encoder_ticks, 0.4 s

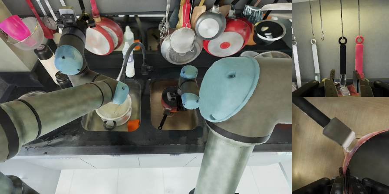R joints 86 -58 115 -144 -91 75, 528 -208 97, -5 -1 -100, 98 21 -5, 5. L joints 63 -74 112 -216 -55 182, 709 268 590, 99 14 -4, 13 -99 -6, 36. Camera 73 3 922, 55 -1 -83, -2 -100 0
3031,1390,3354,412,1011,2901,5,2765,1208,3323,-405,1421,4123,36

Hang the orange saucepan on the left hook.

3016,1378,3313,522,1061,2878,0,2765,1208,3323,-405,1421,4123,36
